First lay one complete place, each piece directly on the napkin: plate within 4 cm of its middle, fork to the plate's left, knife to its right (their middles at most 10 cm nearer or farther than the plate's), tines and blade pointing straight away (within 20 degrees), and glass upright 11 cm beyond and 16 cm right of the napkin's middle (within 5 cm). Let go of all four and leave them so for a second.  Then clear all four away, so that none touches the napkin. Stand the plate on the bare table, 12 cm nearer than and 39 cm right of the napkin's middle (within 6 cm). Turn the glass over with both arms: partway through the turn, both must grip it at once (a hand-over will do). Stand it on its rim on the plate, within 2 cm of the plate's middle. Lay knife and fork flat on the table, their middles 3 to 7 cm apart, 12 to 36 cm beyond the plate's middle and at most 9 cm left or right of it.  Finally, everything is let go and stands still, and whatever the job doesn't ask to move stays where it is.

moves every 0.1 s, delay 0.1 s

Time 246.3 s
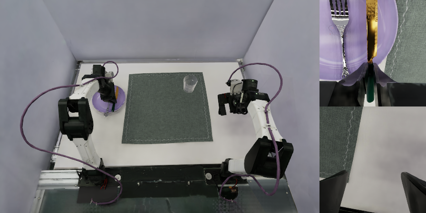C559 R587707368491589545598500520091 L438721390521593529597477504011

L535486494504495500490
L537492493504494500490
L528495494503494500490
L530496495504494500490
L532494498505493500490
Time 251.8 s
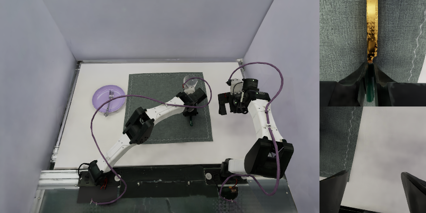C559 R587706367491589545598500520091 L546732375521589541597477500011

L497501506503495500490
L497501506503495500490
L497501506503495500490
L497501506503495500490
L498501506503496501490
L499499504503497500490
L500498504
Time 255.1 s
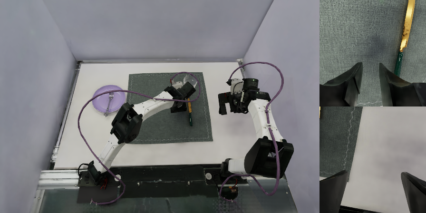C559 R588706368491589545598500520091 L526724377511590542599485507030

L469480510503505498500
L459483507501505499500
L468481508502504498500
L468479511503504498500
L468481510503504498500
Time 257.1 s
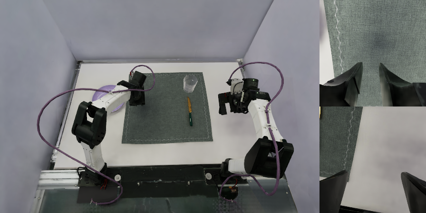C559 R588706368491589545598500520091 L470720385503591541600494506030

L466489504502506500500
L459490504502506500500
L467490504502505500500
L467489505502505500500
L468490505502506500500
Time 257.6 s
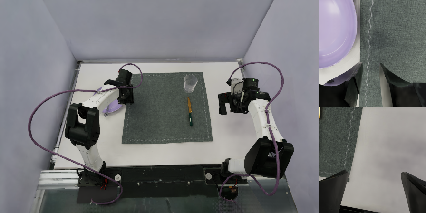C559 R588706368491589545598500520091 L456719387500591541600497506030

L460490505502506500500
L467491504502505500500
L466490504502505500500
L468490504502506501500
L465490504502506500500
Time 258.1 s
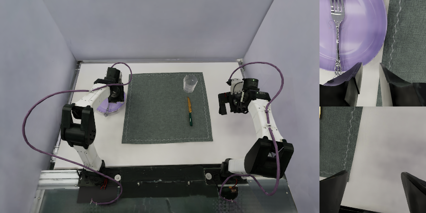C559 R588706368491589545598500520091 L442719388498592540600499506030

L469490504502505500500
L475493504501506500500
L482496503500506499500
L485498504500506499500
L485500504500505499500
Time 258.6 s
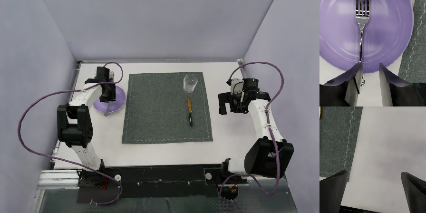C559 R588706368491589545598500520091 L431719389497592540600502505030

L488501504499505499500
L491501504499505498500
L494504504498504498500
L496505505498504498500
L497505505498504498500
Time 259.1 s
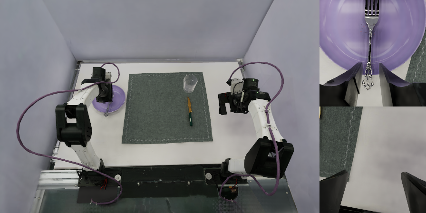C559 R588706368491589545598500520091 L427721389496592538600503504030

L497505505498504498500
L498502505499503497500
L498499505500503497500
L499496505501503497500
L499496505501503498500
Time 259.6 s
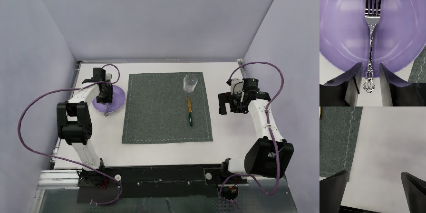C559 R588706368491589545598500520091 L426723389496593535600503503030

L499496506501503498500
L499496506501503498500
L499496505501503498500
L499496505501502498500
L499496505501502498500
L499496506501502498500
L499496506501502498500
L499496505501502498500
L499496505501502498500
L499496505501502498500
L499496506501502498500
L499496505501502498500
L499496505501502498500
L499498503500502498500
L499498503500502498500
L499498503500502498500
L499498503500502498500
L499498503500502498500
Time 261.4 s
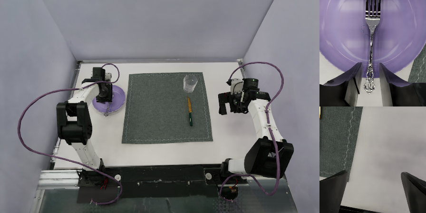C559 R588706368491589545598500520091 L426723390497593536600502503030

L500499502
hold
L501501498
L501501498
hold
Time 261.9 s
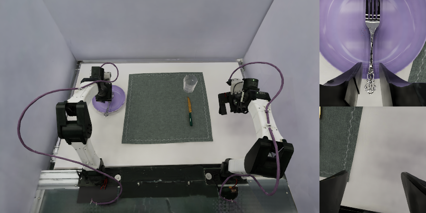C559 R588706368491589545598500520091 L426722391499593537600501501030

hold
L500503498
L500506498498501500500
L500514497495501500500
L500520496494501500500
L500523496493501500500
L500522496494501500500
L500518497495501500500
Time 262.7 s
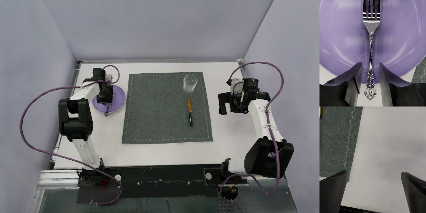C559 R588706368491589545598500520091 L426728390499595531600501500030

L500515499497500499500
L500510500
L500507501
L500504502
L501503502
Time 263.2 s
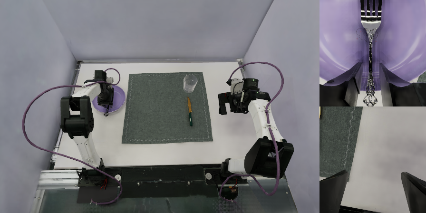C559 R588706368491589545598500520091 L426733389500596527600500500030

L500503501500500500470
L500503500500500500470
L500503500500500500481
L500503500500500500493
L500503500500500500493
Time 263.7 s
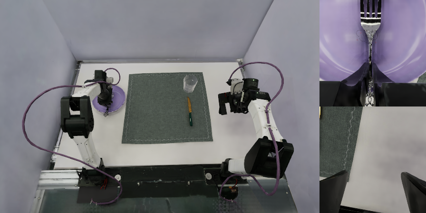C559 R588706368491589545598500520091 L426733389500596527600500499007

L500503500500500500493
L500497500
L500491500
L502477499
L503462499
L514457496501500500493
L525457492503499500493
L538468486504499500493
L548475484505498501493
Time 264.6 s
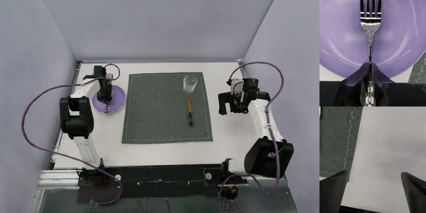C559 R588706368491589545598500520091 L428725390501596527600500499007

L548484485506497501493
L545493483506495501493
L542496486507494501493
L541495489509493501493
L542492492510493501493
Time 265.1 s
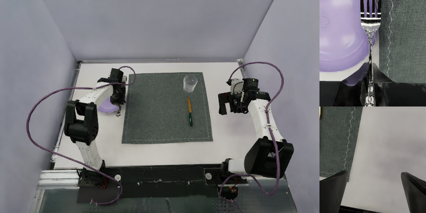C559 R588706368491589545598500520091 L448724384502595530600500495007

L543491493511493500493
L543491493511493500493
L542492493511492500493
L542492493511492500493
L541493493511492500493
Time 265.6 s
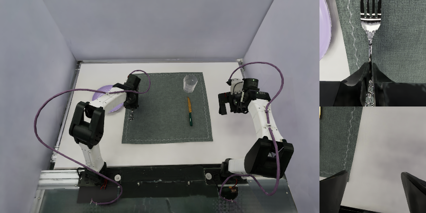C559 R588706368491589545598500520091 L465725381501593536600501496007

L535498494510492500493
L527503495508492500493
L520508496507493501493
L511510497505493502493
L506514497504494502493
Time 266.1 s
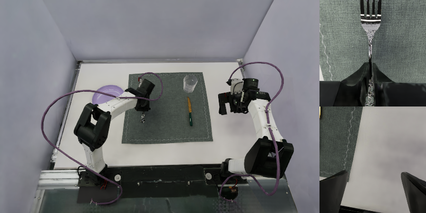C559 R588706368491589545598500520091 L479725378502590543600499498007

L502514498503495502493
L500513499503495502493
L500512499503496502493
L500512499503496502493
L500509498503497502493
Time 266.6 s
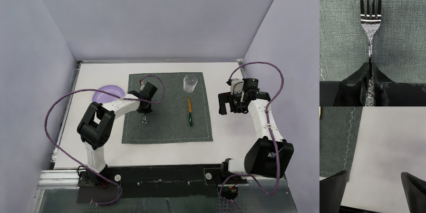C559 R588706368491589545598500520091 L481730378500590544600500500007

L499509498503497502493
L499509498503497502493
L499508498503497502493
L499506498502497502493
L499504497502497502493
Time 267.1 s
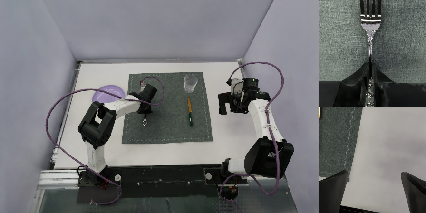C559 R588706368491589545598500520091 L481733379500590545600500501007

L499502497502497502493
L499502497502497502493
L498502497502497502493
L499502497502497502493
L499502497502497502493
L499502497502497502493
L498502497502497502493
L498502497502497502493
L498502497502498502493
L498501498502498501493
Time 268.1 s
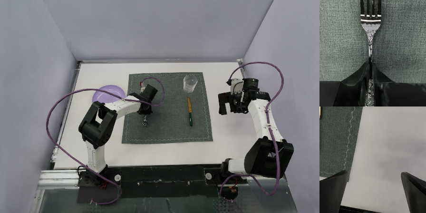C559 R588706368491589545598500520091 L481733378499589545600500501007

L498500498502498501493
L499500498
L499499498
hold
L499499498
L499499498
L499499498
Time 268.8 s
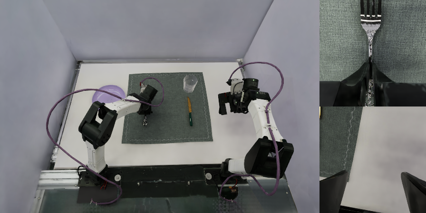C559 R588706368491589545598500520091 L481733378499589545600500502007

L499499499
L499498500
L499497501
L499497501
L499497501
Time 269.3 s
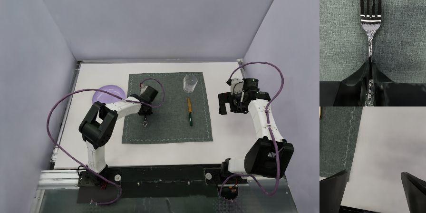C559 R588706368491589545598500520091 L481734378498589546600501503007

L500497501
L500496501501500500523
L500496501501500500523
L500496501501500500521
L500497501
L500496501
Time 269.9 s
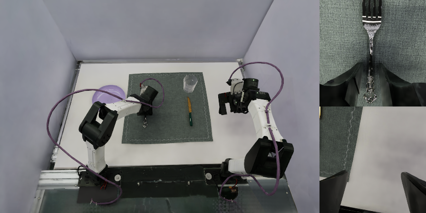C559 R588706368491589545598500520091 L480734378497589546600501503029

L500497500
L500497500
L501489500
L500481500
L498467500500501500500
L497452501501503501500
L491449503502508503500
L485454501503513506500
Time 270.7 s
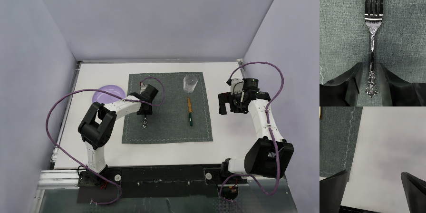C559 R588706368491589545598500520091 L480729377497589545600502503029

L474472497501519511500
L465486497500522515500
L460494497499524517500
L459498496499526517500
L462495499501527516500
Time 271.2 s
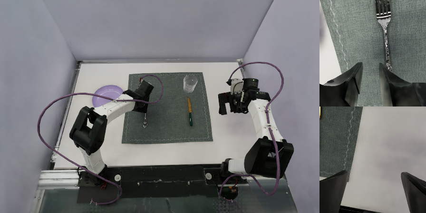C559 R588706368491589545598500520091 L472723376495588547597514483029

L465493501502528515500
L467492503503529514500
L469492504503529514500
L469494504502529514500
L470494504502529513500
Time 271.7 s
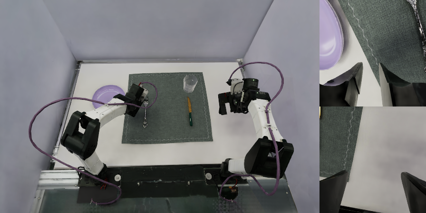C559 R588706368491589545598500520091 L456724373491587549582534454029

L471494504502530513500
L471495503502530513500
L472494504502530513500
L473495505502530513500
L473495505502530513500
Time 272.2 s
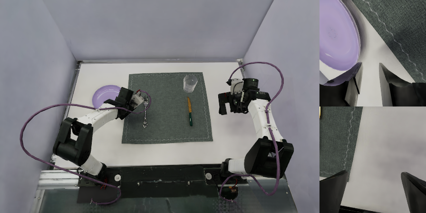C559 R588706368491589545598500520091 L444725372491586550561545435029

L473495504502531513500
L474495504502530513500
L477495505502528511500
L484495506502525509500
L489496506502522507500
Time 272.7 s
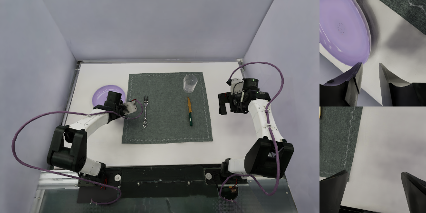C559 R588706368491589545598500520091 L431725370491585552533552421029

L492496505502519506500
L493497504502517504500
L494497504502515503500
L495497503502513502500
L495496503502513502500
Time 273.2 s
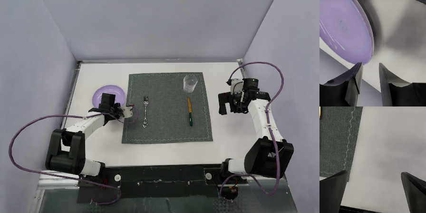C559 R588706368491589545598500520091 L425725371492584554513555417029

L495496503502512502500
L496496503501511501500
L500497503501509500500
L503497503501507499500
L504498502501506498500
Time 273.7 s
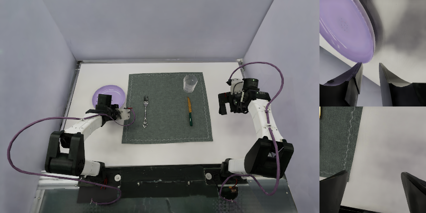C559 R588706368491589545598500520091 L423725371492583555505555417029

L504498502501505497500
L504498502501504497500
L503498501501504497500
L503498501501503497500
L503498501501503497500
L503498501501503497500
L503498501501503497500
L503498501501504497500
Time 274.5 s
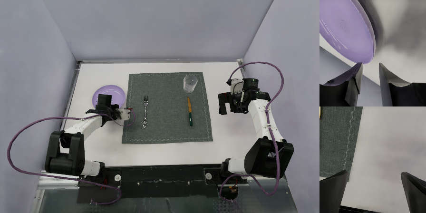C559 R588706368491589545598500520091 L423725371493583555504555417029

L502498501501503497500
L502498502501503498500
L502498501501502498500
L502498501501502498500
L502499501
L502499501
L502499501
L502499501
L502499501
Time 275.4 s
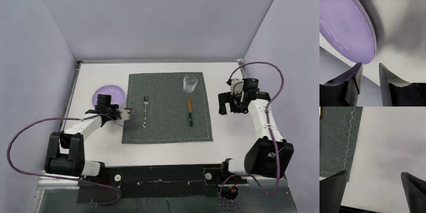C559 R588706368491589545598500520091 L423725371495583556503556417029

L502499501
hold
hold
hold
L500501501499501500500
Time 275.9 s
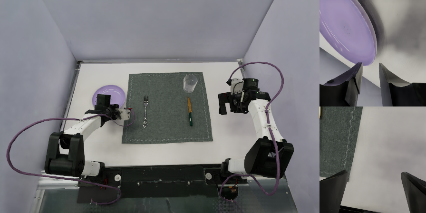C559 R588706368491589545598500520091 L424725371497583556503556417029

L501503503
L502509506497501501500
L503514510495501501500
L503519512493500501500
L503516515494500501500
